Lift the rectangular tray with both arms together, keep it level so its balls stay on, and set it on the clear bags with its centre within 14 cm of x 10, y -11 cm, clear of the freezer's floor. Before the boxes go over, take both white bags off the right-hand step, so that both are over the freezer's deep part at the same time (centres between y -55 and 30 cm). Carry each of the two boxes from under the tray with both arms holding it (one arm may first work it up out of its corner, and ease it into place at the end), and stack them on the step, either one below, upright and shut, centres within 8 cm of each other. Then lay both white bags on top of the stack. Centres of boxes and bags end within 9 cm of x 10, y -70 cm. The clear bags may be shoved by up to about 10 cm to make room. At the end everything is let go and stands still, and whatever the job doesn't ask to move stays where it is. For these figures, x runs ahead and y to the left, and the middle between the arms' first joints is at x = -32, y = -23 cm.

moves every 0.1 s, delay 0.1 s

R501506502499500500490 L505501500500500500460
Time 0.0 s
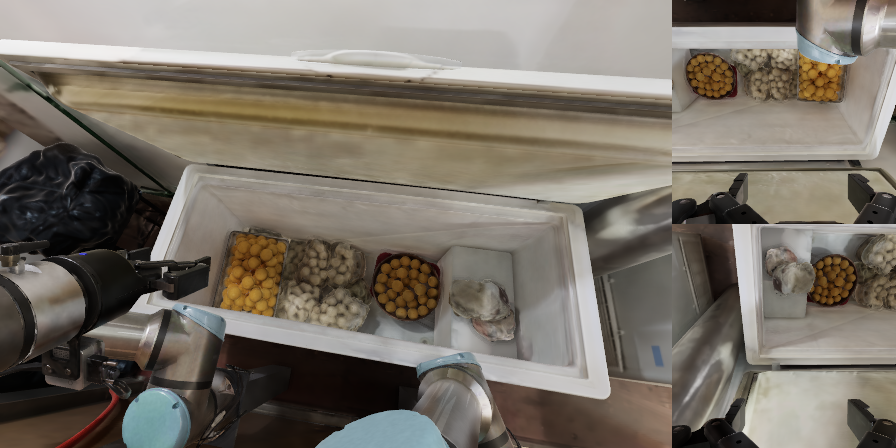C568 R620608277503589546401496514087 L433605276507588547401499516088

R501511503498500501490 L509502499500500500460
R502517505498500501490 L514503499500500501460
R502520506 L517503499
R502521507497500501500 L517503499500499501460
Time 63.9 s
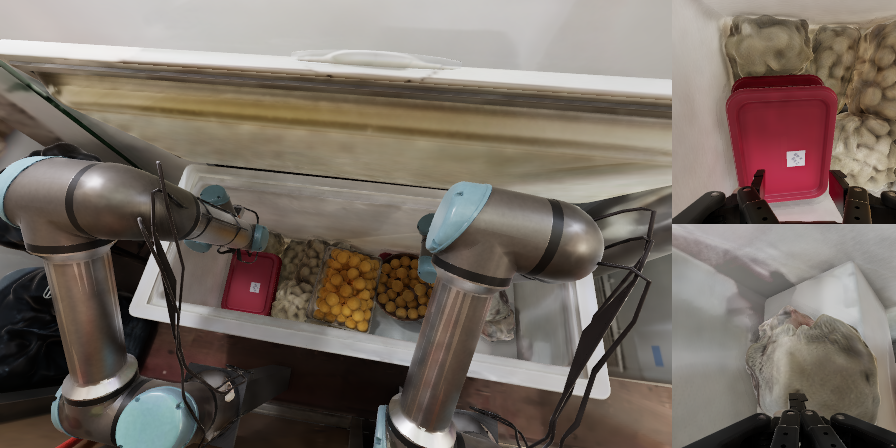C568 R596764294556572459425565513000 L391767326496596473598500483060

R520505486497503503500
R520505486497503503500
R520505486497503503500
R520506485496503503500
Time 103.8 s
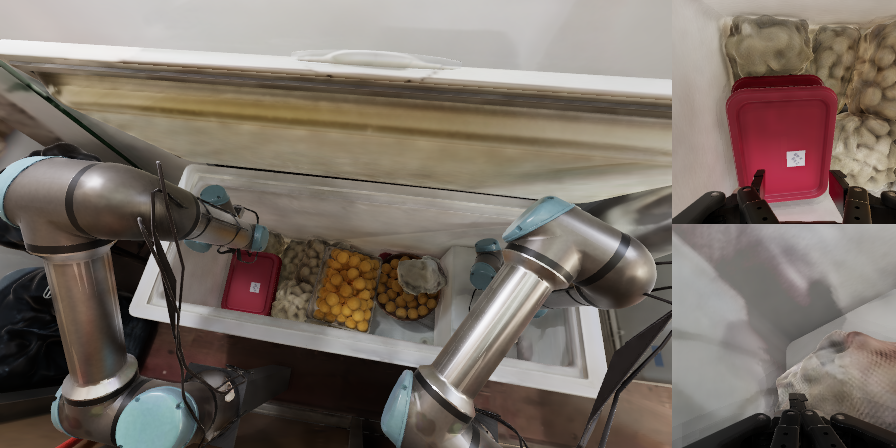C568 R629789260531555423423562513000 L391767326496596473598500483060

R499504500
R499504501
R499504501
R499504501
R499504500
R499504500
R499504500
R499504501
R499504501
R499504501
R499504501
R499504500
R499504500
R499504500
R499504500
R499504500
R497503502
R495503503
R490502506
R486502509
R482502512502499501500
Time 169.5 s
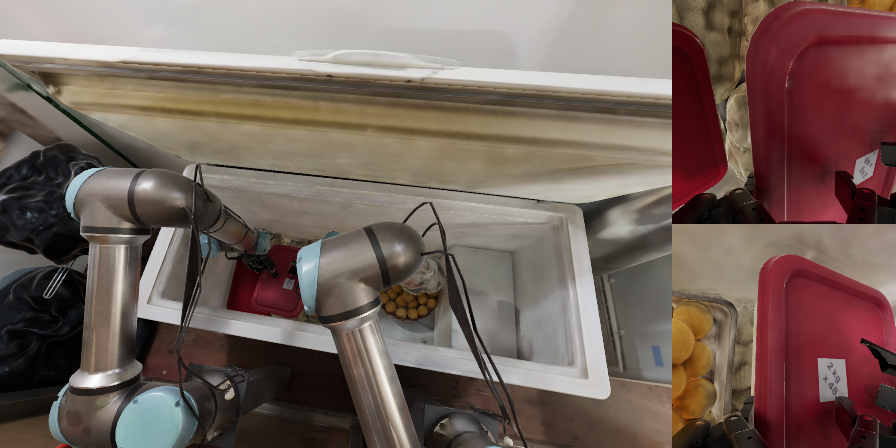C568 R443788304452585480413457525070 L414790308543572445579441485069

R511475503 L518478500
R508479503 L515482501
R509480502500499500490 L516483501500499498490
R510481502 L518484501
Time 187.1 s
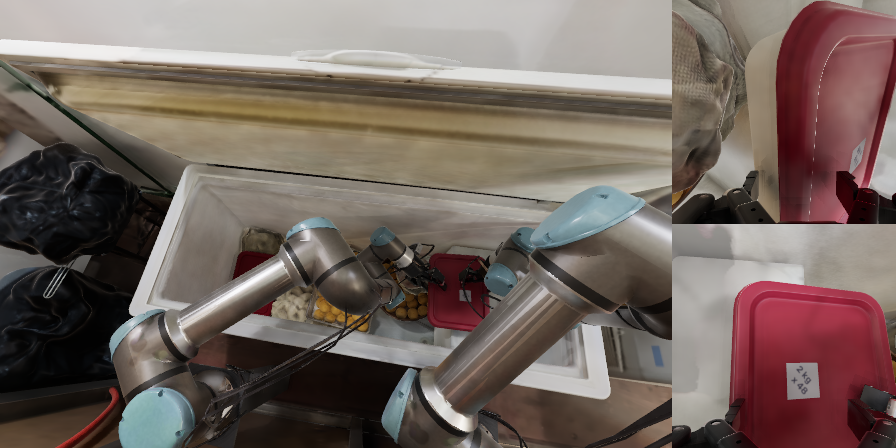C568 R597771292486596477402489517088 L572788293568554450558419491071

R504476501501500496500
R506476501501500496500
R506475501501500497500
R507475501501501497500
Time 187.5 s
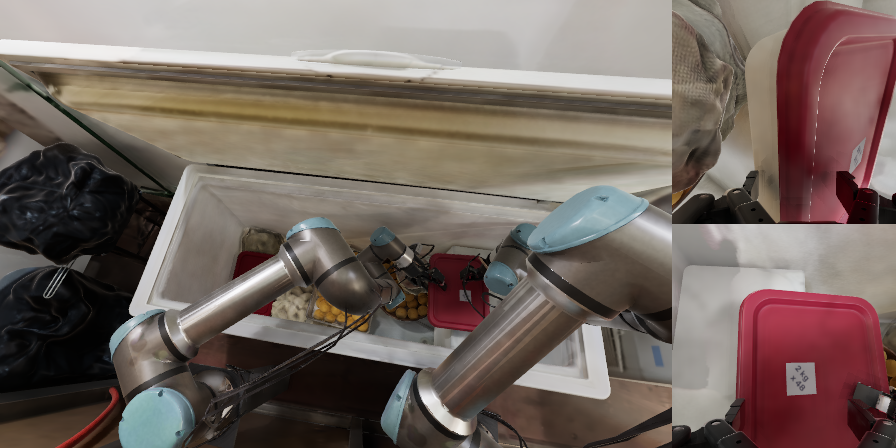C568 R598766292489597477402493517088 L572788293568554450558419491071

R507475501502501497500
R506479501
R507479500 L500501499500500501500
R508479500 L500500499500500502500
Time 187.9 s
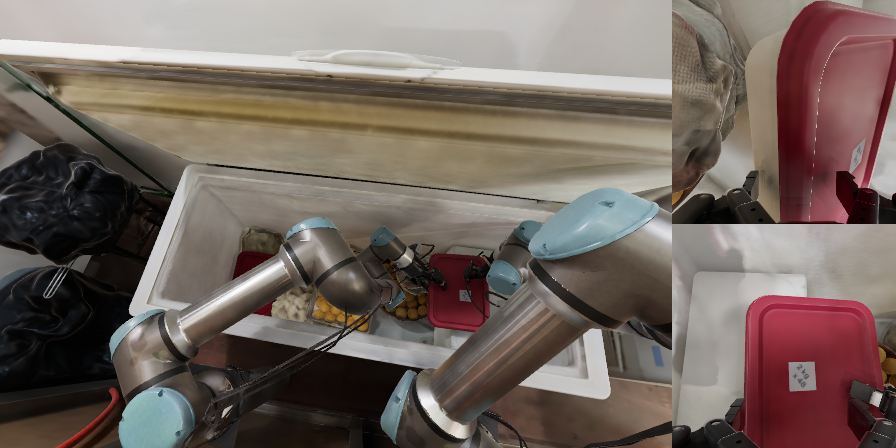C568 R599760292491597478402495517088 L572788293568554450558419491071

R509478500501500498500 L501500499
R509477500 L502499499501500503500
R509476500502500498500 L502499499501500503500
R509476500 L502499499501500503500
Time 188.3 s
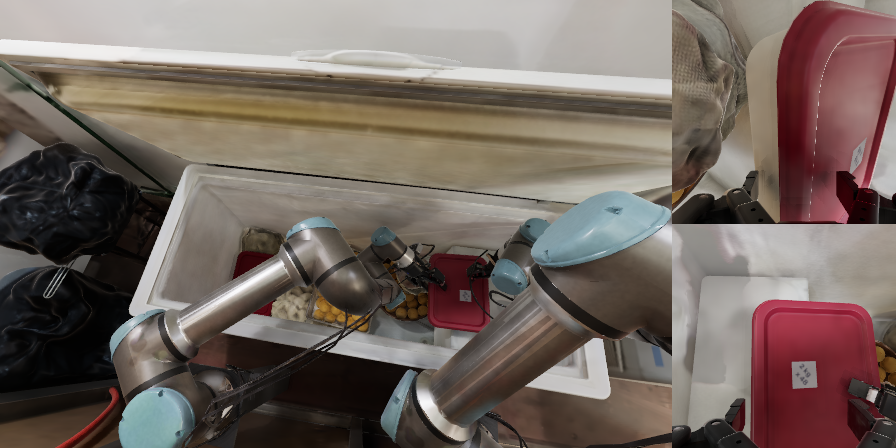C568 R600755292492597479402496517088 L572788293567555451559420491071

R509476500 L501499499501500503500
R509477500502501499500 L501500499
R509477500 L502499499500500503500
R509477500502501499500 L502499499500500504500
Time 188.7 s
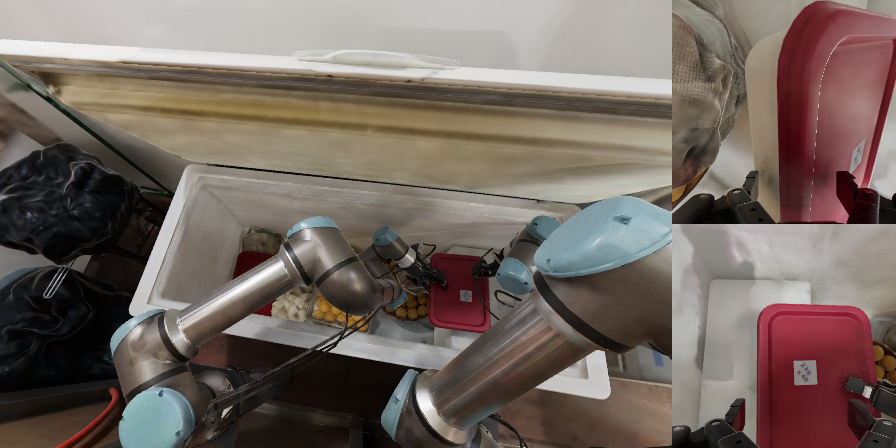C568 R602749292493598480401497517088 L572788293566557451561421490071

R509476500502500499500 L502499499501500505500
R509476500502500498500 L502499499501500505500
R509476500 L502499499501500505500
R510476500502500498500 L502499499501500505500
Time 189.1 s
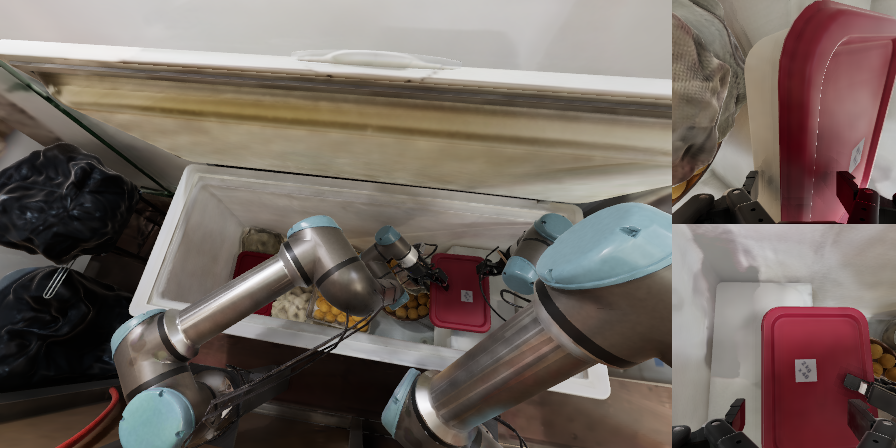C568 R604744292494598482401497517088 L573787293564559451564423490071

R510476500 L502499499501500505500
R509477500502501499500 L502500499501500505500
R509477499502501499500 L502500499501500505500
R509476499 L503500499501500505500
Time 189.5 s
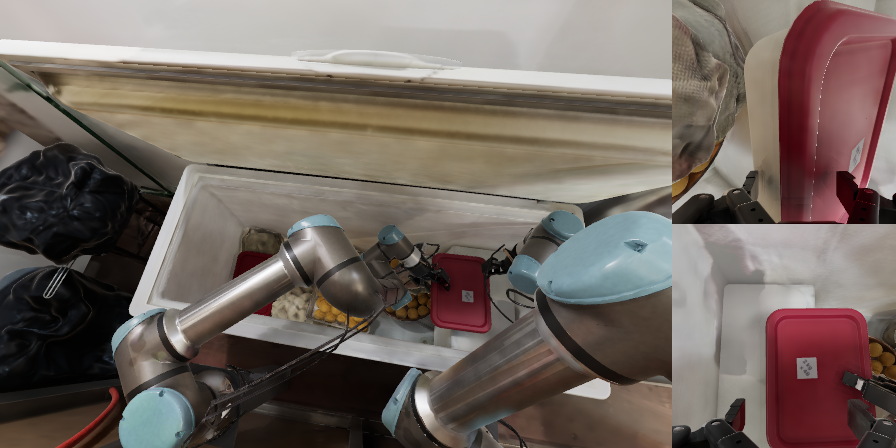C568 R606738292495598483401498517088 L574787293562562452566426489071

R508476499503500499500 L503500499501500505500
R508476499 L502499499501500505500
R508476499503500499500 L502499499501500505500
R508476499 L502499499501500505500
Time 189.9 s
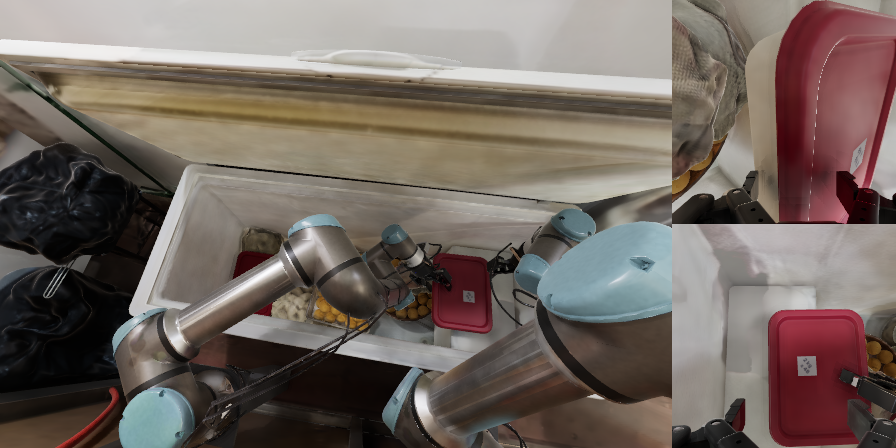C568 R607733292496599485401499517088 L574787293559565452569429489071

R508475500502501499500 L503499499501500505500
R508477500502501499500 L503499499501500505500
R508476500502501499500 L503499499501500505500
R508476499503500499500 L503498499501500505500
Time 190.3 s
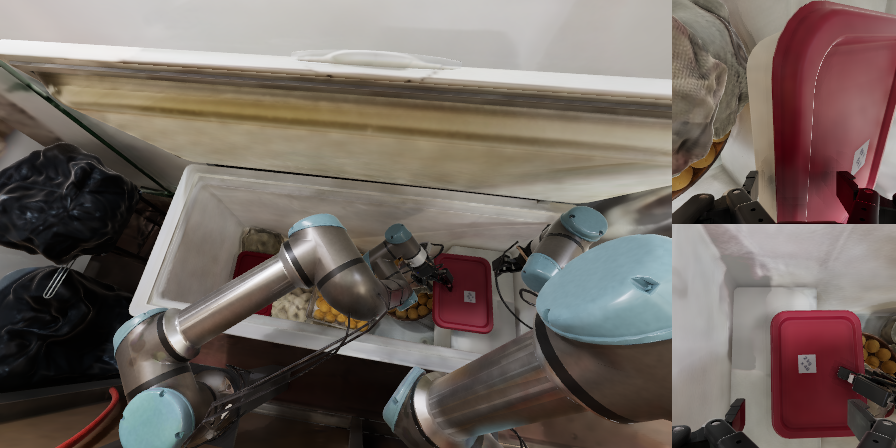C568 R609727291496599486401499517088 L575786292556568453572432488071

R508476499503500499500 L503498499501500505500
R508475499503500499500 L503498499501500505500
R507476499503500499500 L503498499500500505500
R507475499503500499500 L503498499500500505500
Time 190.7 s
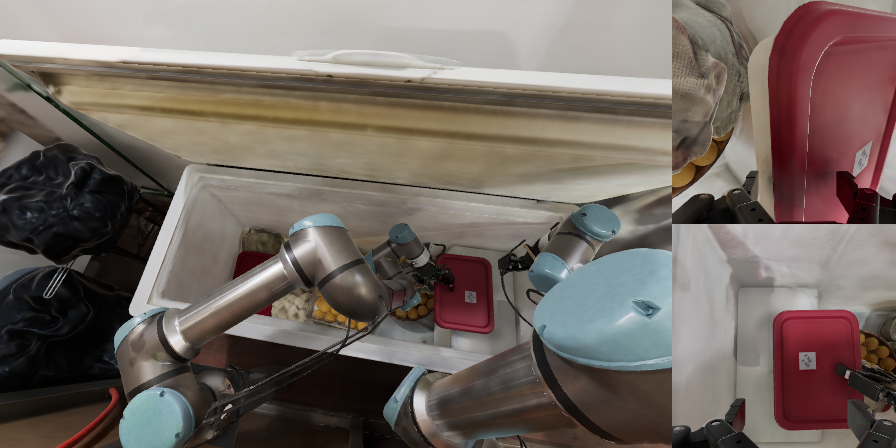C568 R610721291497599488401499517088 L576786292554570453575435488071

R507475499503500499500 L504498500501500505500
R506476498503501499500 L504498500501500504500
R506476498503501499500 L504498500501500504500
R506477498503501499500 L504498500501500504500
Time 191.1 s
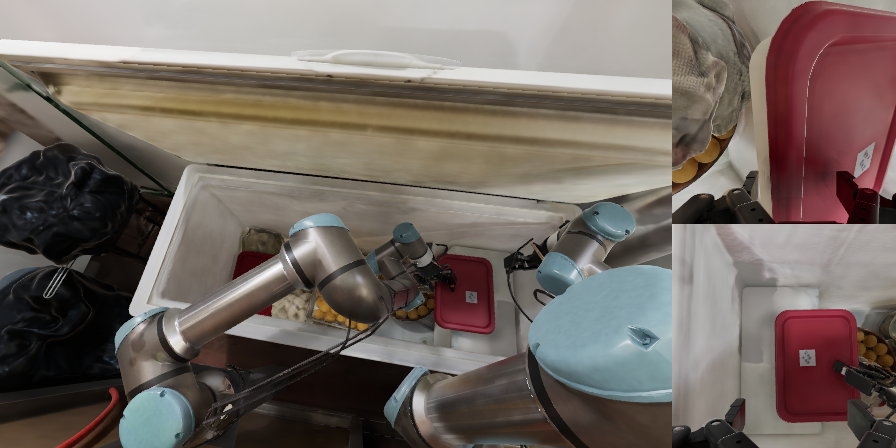C568 R612715291498600491401500517088 L576786292551573454578438488071

R506476498503500499500 L504498500501500505500
R506476498503500499500 L504498499501500505500
R506475498503500499500 L505498499501500505500
R506475498503500499500 L505498499501500505500
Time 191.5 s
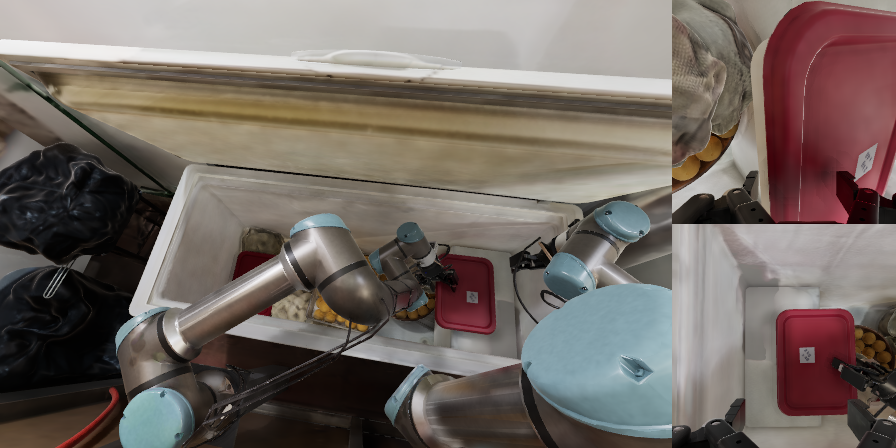C568 R613710291499600493401500517088 L577785292548575454580441487071

R507475498503500500500 L505498499501500504500
R506476498 L504498500501500504500
R506482499 L509498499501500504500
R505487500 L514498498501500504500
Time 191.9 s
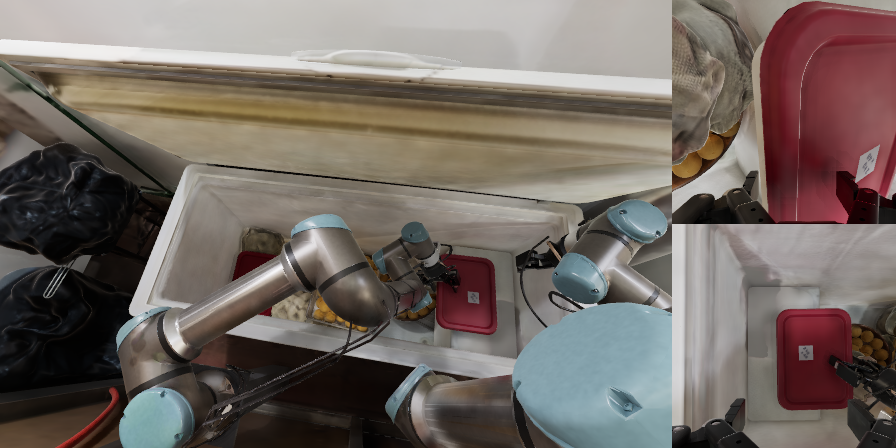C568 R614704290499600495401500517088 L578785292545577455582444487071

R504493500 L516498498501500504500
R500500500 L500500500500500500500
R500500500
L497500500
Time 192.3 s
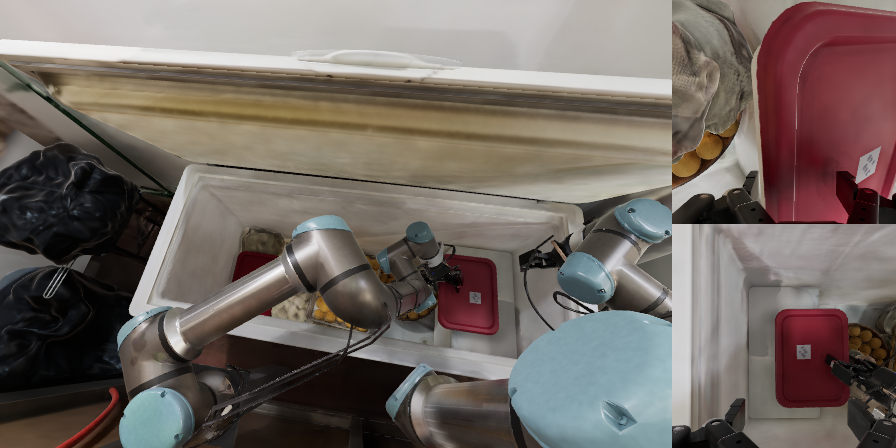C568 R614702290498600496401499517088 L580785292543578455583446487071

L497500500
L498500501
hold
hold
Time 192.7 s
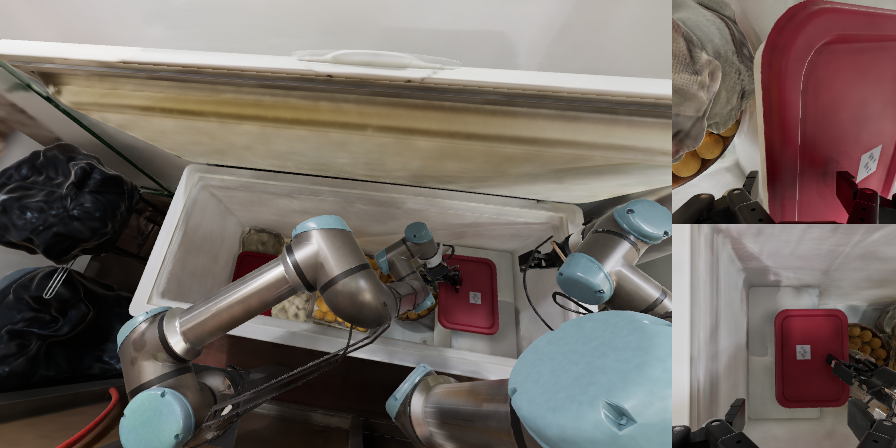C568 R614703290498600496401499517088 L579785291544578455583446487071

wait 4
L503498499
L504496499
L509496498
L515495497
L515495497
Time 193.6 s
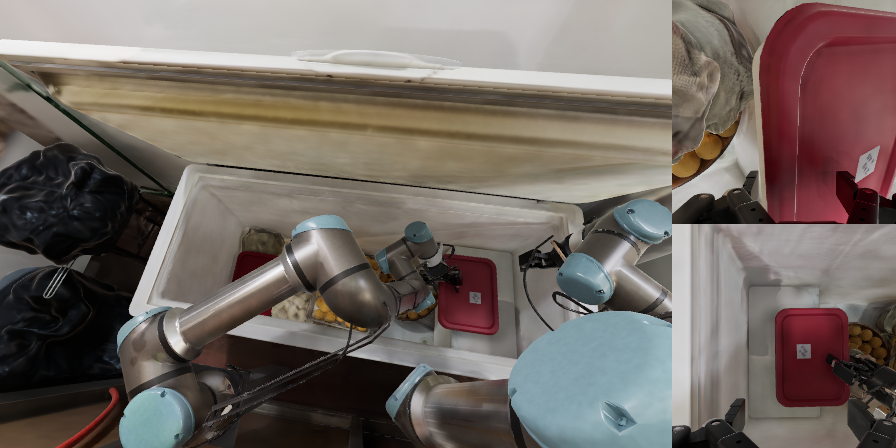C568 R614702290499600496401499517088 L580785292544578455583445487071

L518497496
L519499496
L518499496
L520500496
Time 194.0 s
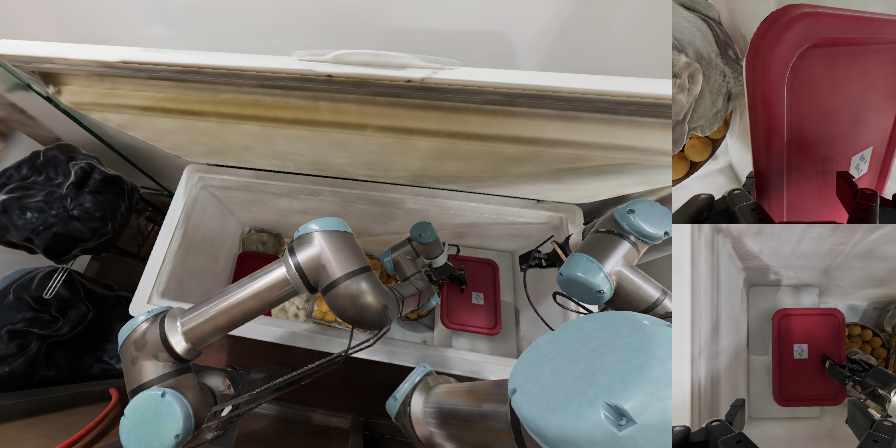C568 R614702290499600496401499517088 L584784291544578455583445487071

L521500495
L519500495
L514500496
L509500497
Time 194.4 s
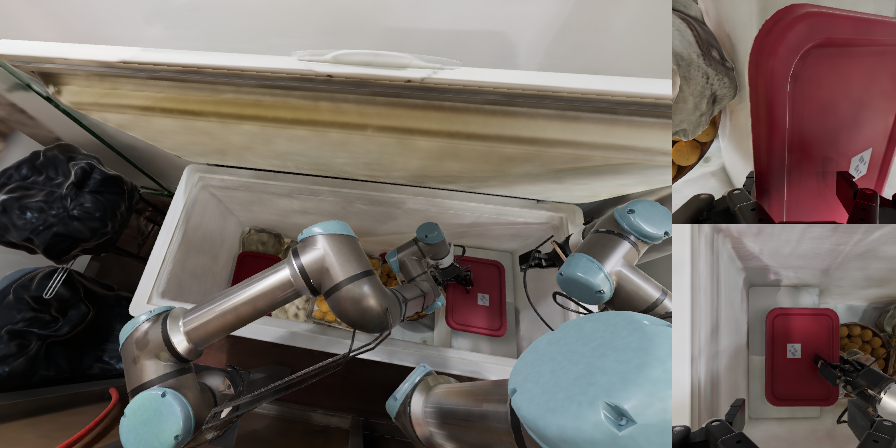C568 R614702290499600496401499517088 L588784290544578455583445487071

L505500498500500501517
L502500499500500501517
L501500499500500500517
L500500499500500500517
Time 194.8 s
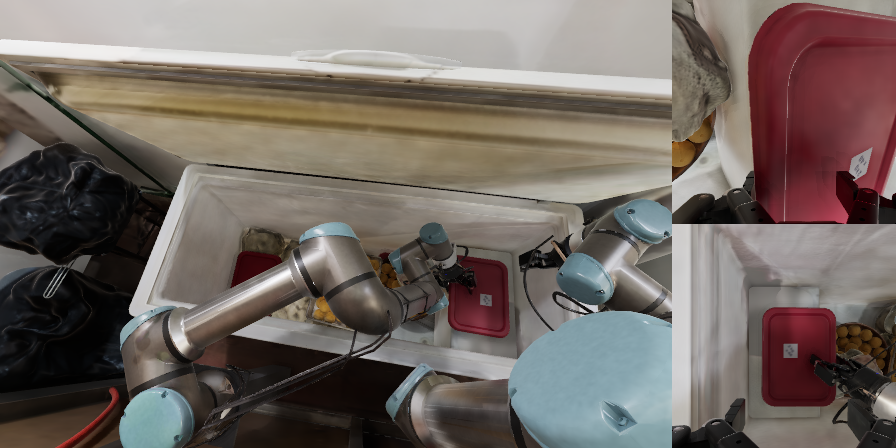C568 R614702290499600496401499517088 L590784290544578455583446487075

L499500500500500500508
hold
hold
hold
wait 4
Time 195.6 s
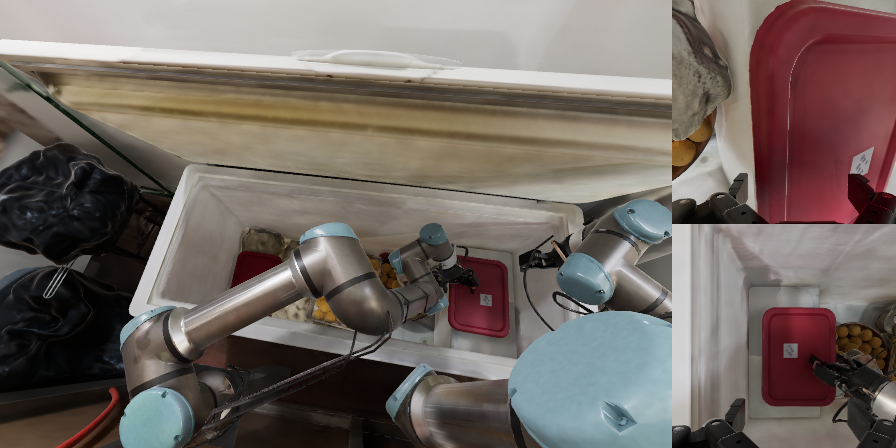C568 R614702290499600496401499517088 L590784289543578455583446487088

L498494502501500500500
L495489503502500499500
L494485504
L492482504504500500500
L491481504504500500500
L490480504504500501500
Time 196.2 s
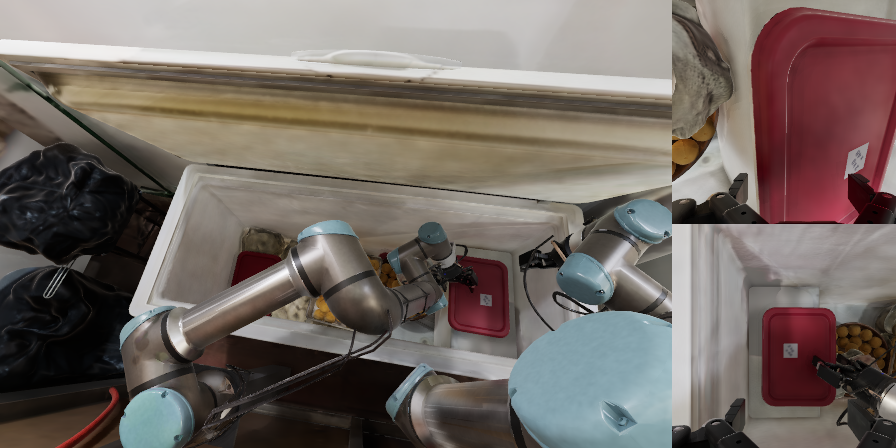C568 R614702290499600496401499517088 L588781290544579456583446486088

L489479504504500501500
L489478504504500501500
L492483503504500501500
L491483503504499503500
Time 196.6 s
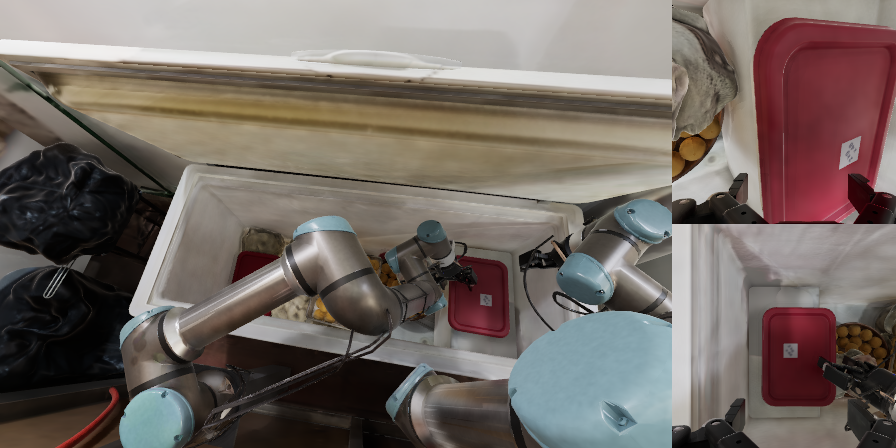C568 R614702290499600496401499517088 L586776291543580459583447484088

L491483502504499505500
L490481501505498506500
L489480500505498508500
L488480501505498509500
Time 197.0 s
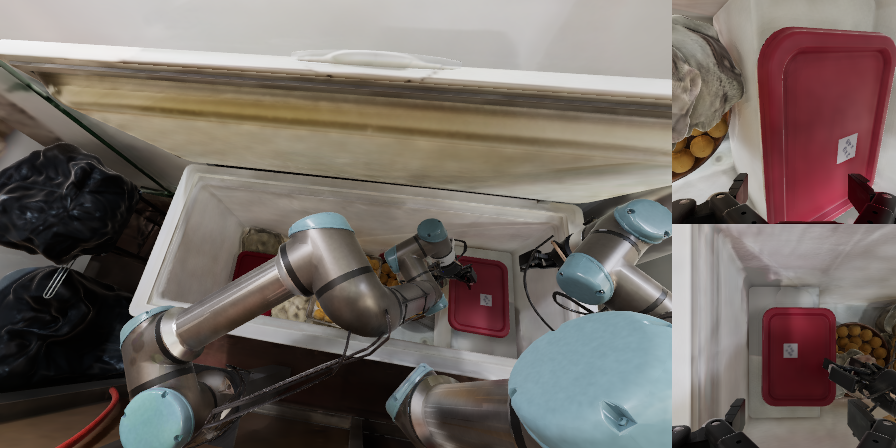C568 R614702290499600496401499517088 L583772292541583462585450483088

L489481501505498508500
L488481500505498509500
L488481500505498509500
L487480500505498510500
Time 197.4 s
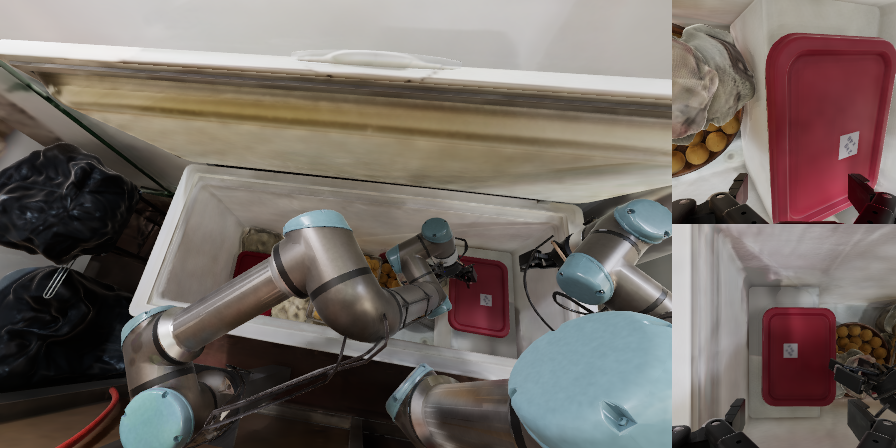C568 R614702290499600496401499517088 L581767293536587467589457483088

L487480500506498511500
L487479500506498511500
L487479500506498512500
L487479500506498512500
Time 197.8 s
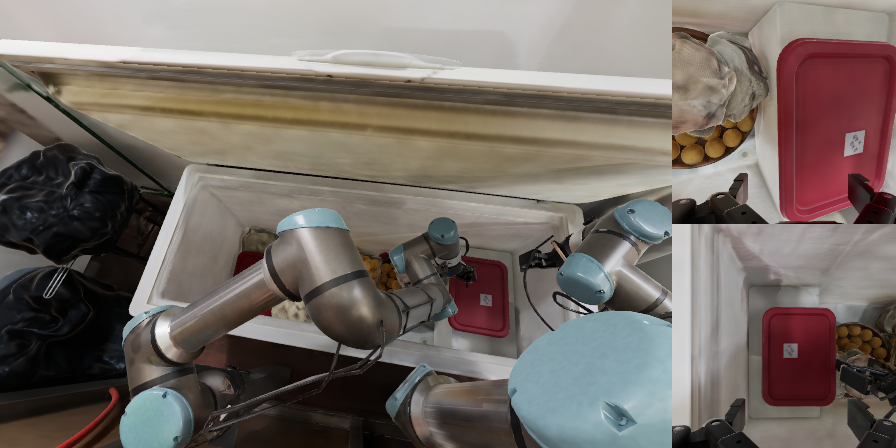C568 R614702290499600496401499517088 L577763293528592471592466482088

L487479500506498512500
L487479500506498511500
L487479500506498511500
L490484500504498508500
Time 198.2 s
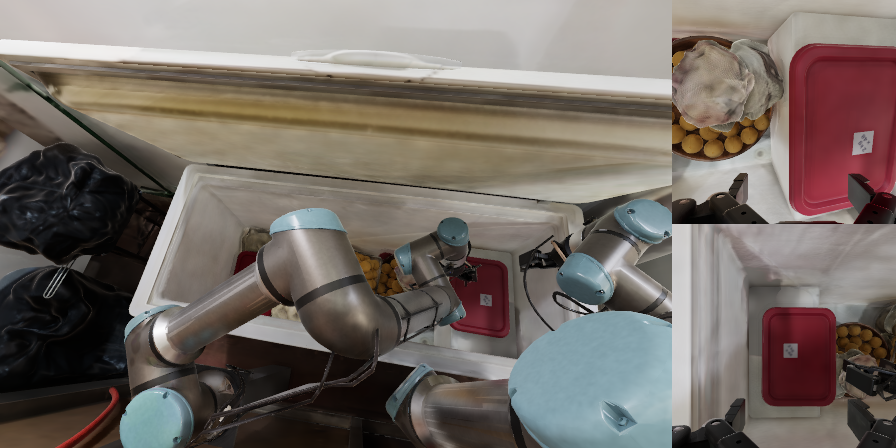C568 R614702290499600496401499517088 L574758293520595477595476483088

L493489499503499506500
L496493499501499503500
L498497499
L499498499
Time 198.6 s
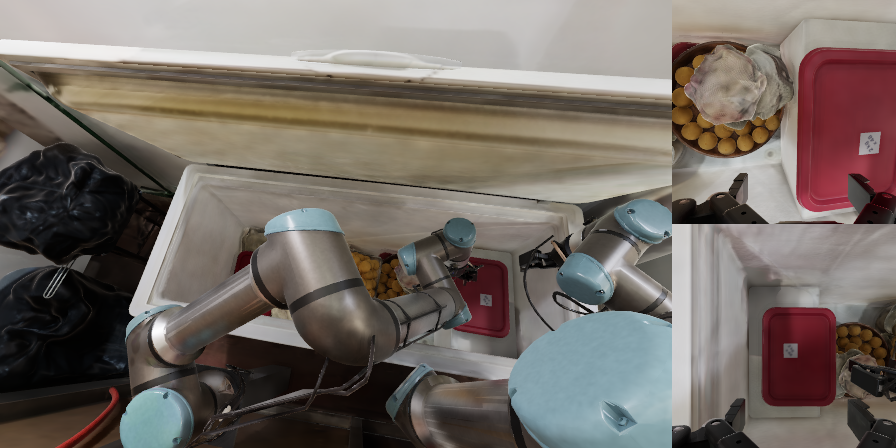C568 R614702290499600496401499517088 L572755294515597480597482483088

hold
hold
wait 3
L495501501500500501486
L489501502500500502486
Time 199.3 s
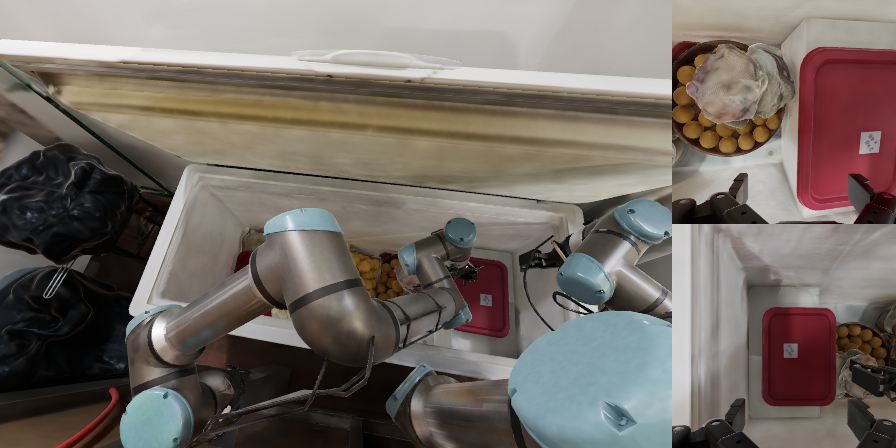C568 R614702290499600496401499517088 L572754293514597479597482484088

L483501503500500502486
L479501505500500503490
L479501506500500503495
L478501506
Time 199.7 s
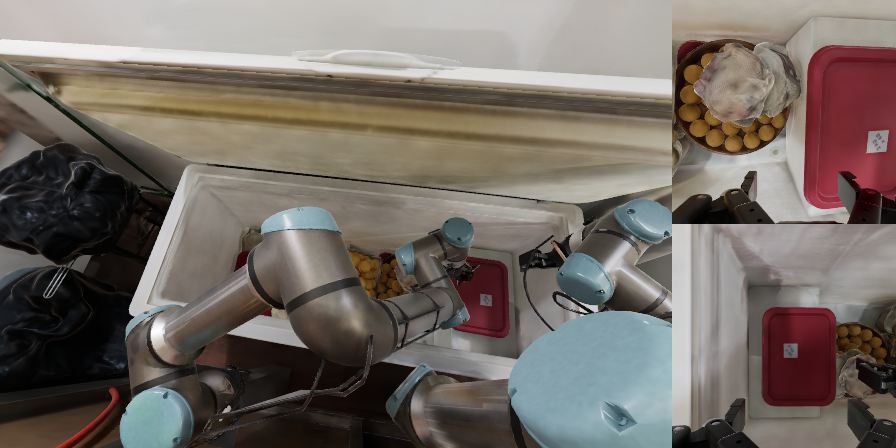C568 R614702290499600496401499517088 L569754294513597479597484483074

L477501506500500503500
L476501506
L475501506500500503500
L475501506
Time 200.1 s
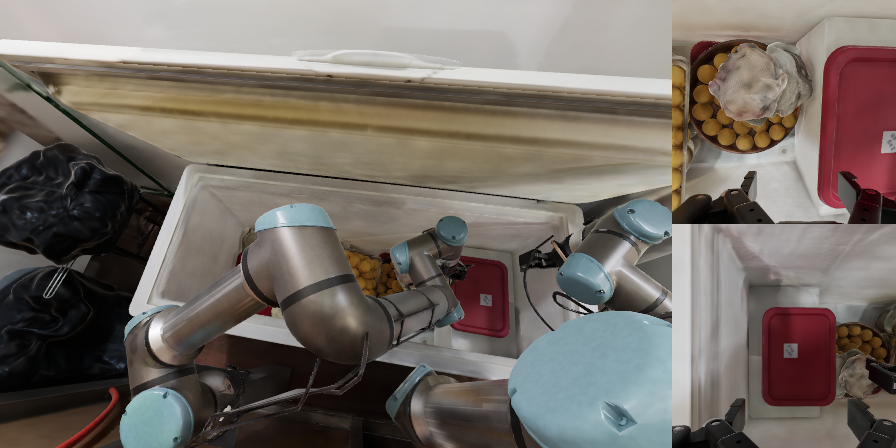C568 R614702290499600496401499517088 L563755295510597479598486483074

L475501506500500503500
L475501506500500503500
L476501506499500503500
L476501506499500503500
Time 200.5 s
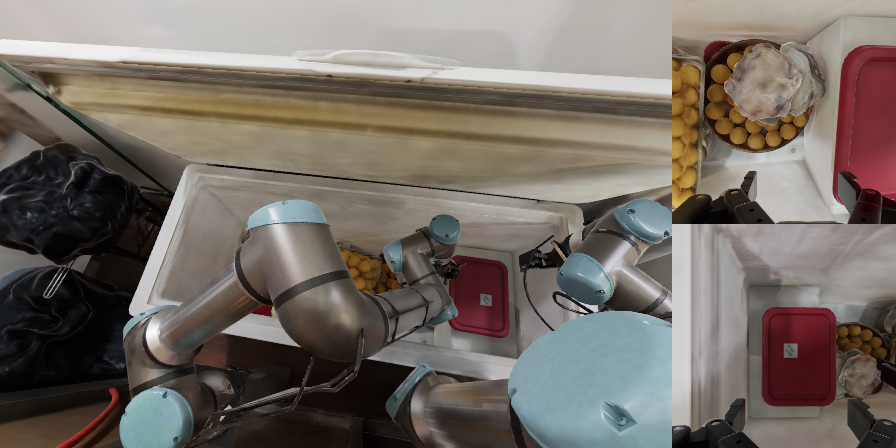C568 R614702290499600496401499517088 L558755296508597479598488483074

L476501506499500503500
L475501506
L475501506500500503500
L474501507
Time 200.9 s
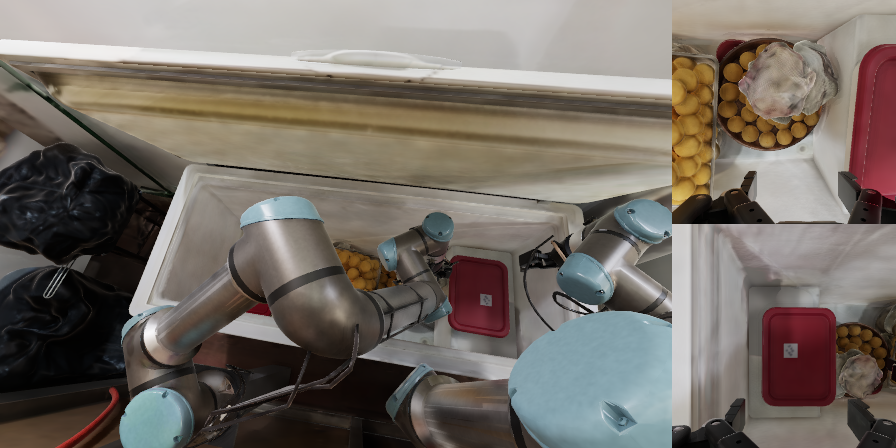C568 R614702290499600496401499517088 L552755297506597478598491483074

L475501507500500503500
L475501507500500503500
L476500506500500503500
L476500506500500503500
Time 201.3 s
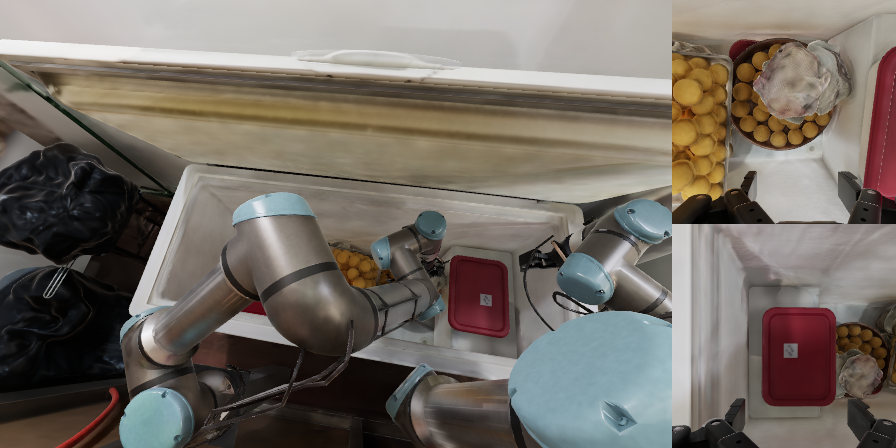C568 R614702290499600496401499517088 L546755298503598478598493483074

L476501506499500503500
L475501506499500503500
L475501506499500503500
L474501506500499503500
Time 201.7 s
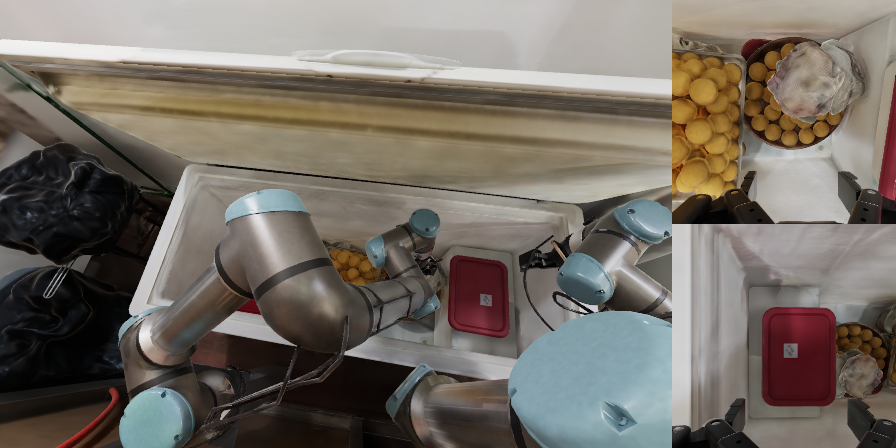C568 R614702290499600496401499517088 L540755299501598478598495483074

L474501506500499503500
L474501506500499503500
L476501506
L476501506500500503500
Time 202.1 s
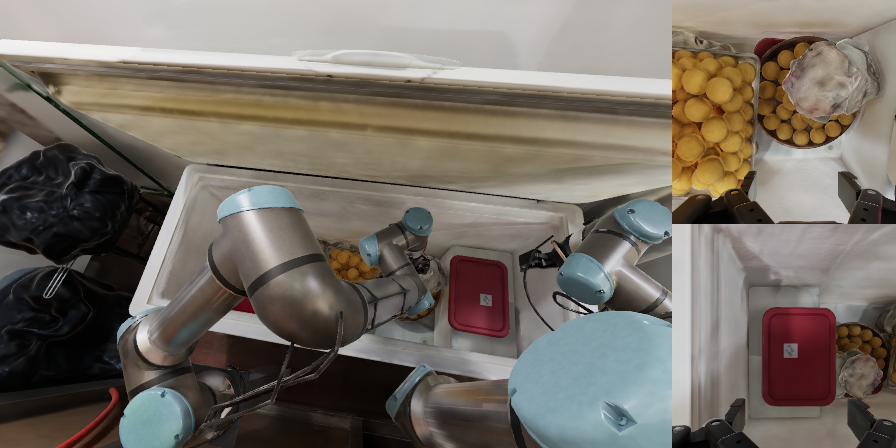C568 R614702290499600496401499517088 L534756300499597478599498484074

L476501506
L475501506500500503500
L475501506499500503500
L475501506499500503500
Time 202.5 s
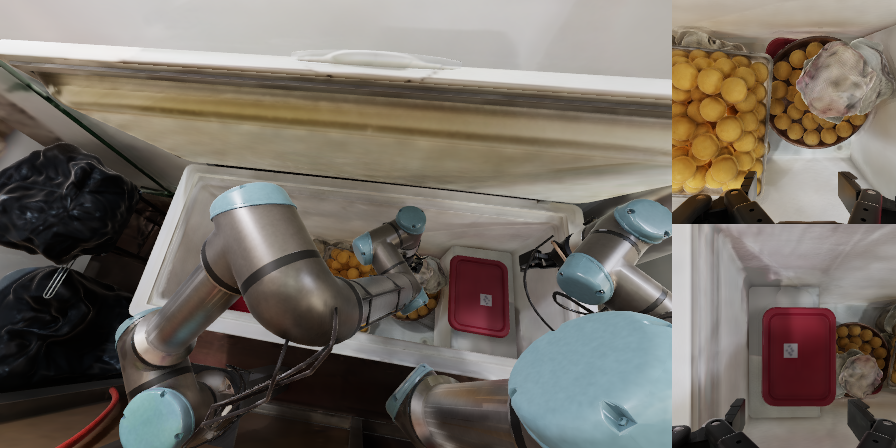C568 R614702290499600496401499517088 L529756302496597477599500484074

L475501506499500503500
L475501506500500503500
L476501506500500503500
L476501506500500503500
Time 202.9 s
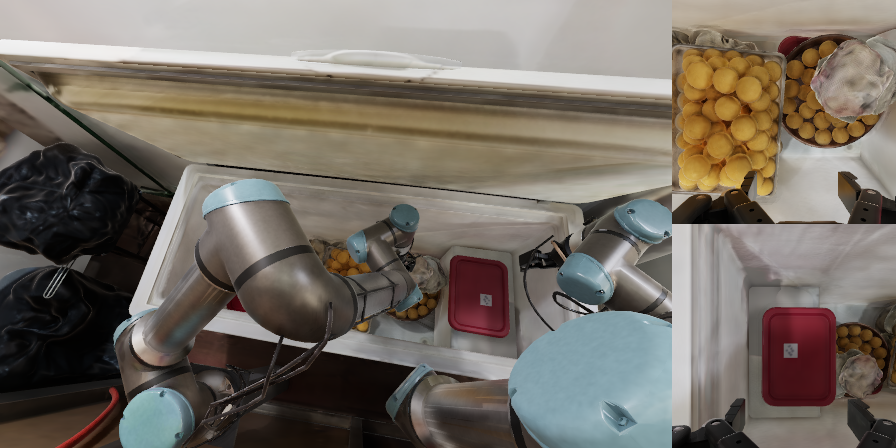C568 R614702290499600496401499517088 L523756303494597477599502484074

L475501506500500503500
L475501506499500503500
L475501506499500503500
L475501506499500503500
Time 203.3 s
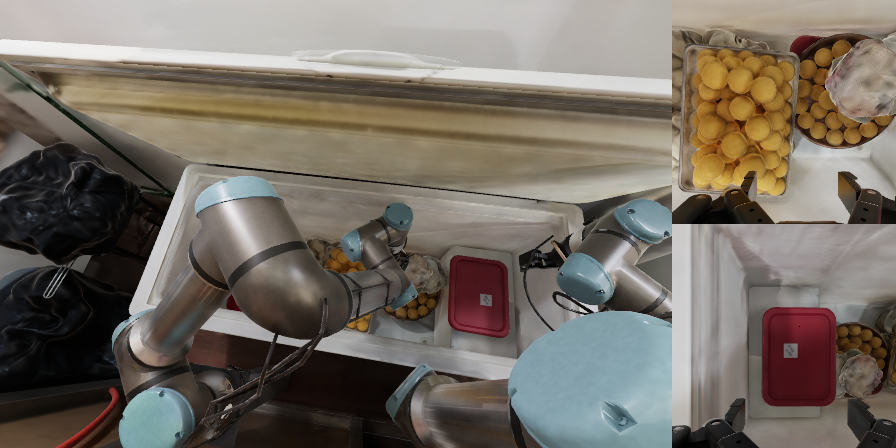C568 R614702290499600496401499517088 L517756304491597477599505484074

L475501506500500503500
L474501506500500503500
L475501505
L475501505500500503500
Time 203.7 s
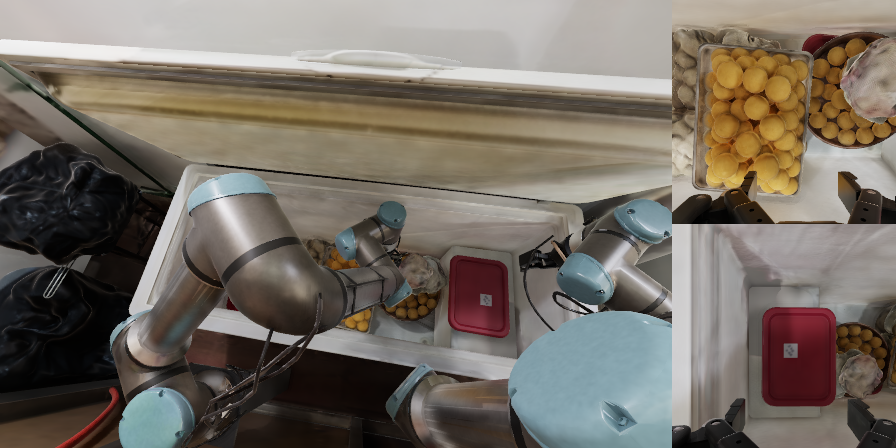C568 R614702290499600496401499517088 L511756305489596476598507483074

L476501505
L476501506500500503500
L475501506499500503500
L475501506499500503500
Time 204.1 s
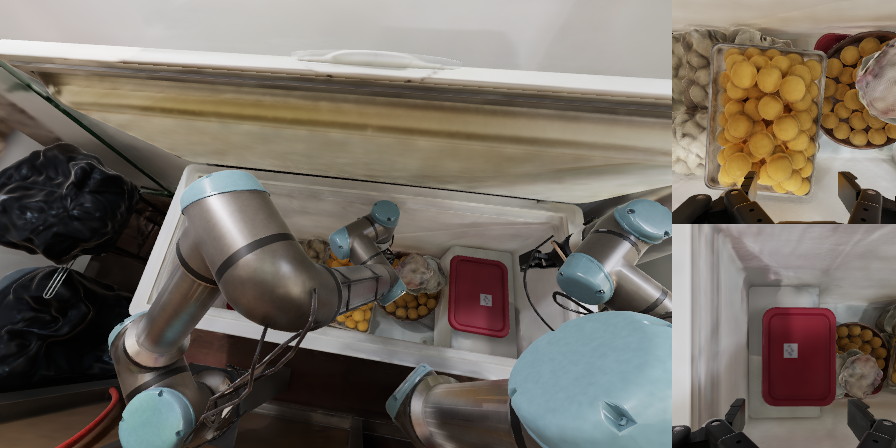C568 R614702290499600496401499517088 L506757306487596476598509483074

L474501506499500503500
L474501506500500503500
L476501505500500503500
L476501505500499503500
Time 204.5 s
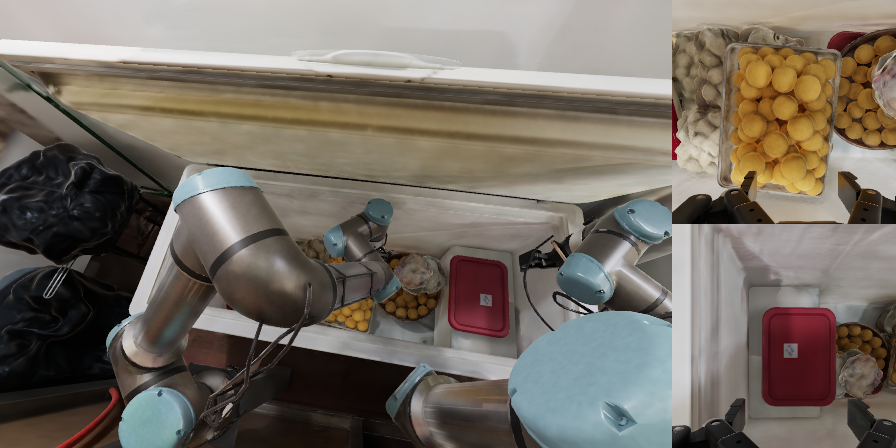C568 R614702290499600496401499517088 L500757307484596475598512483074

L476501505500499503500
L475501506500499503500
L475502506500500503500
L475502506500500503500
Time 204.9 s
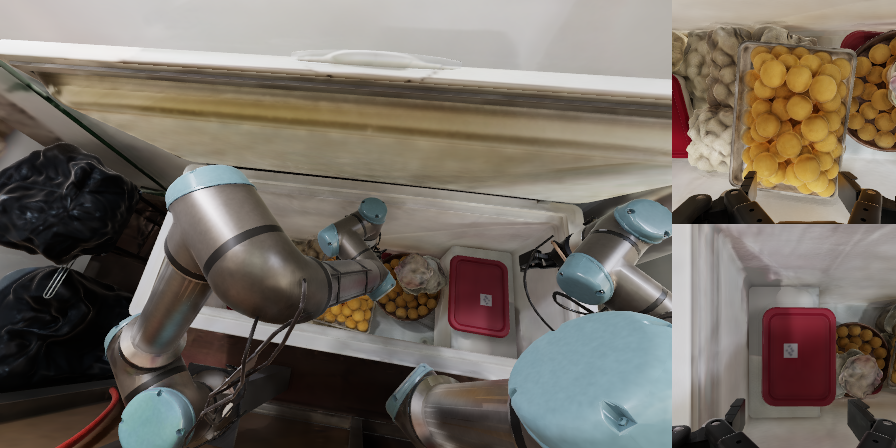C568 R614702290499600496401499517088 L494757308482595475598514484074

L475502506499500503500
L475502506499500503500
L476502505499500503500
L476503505500500504500
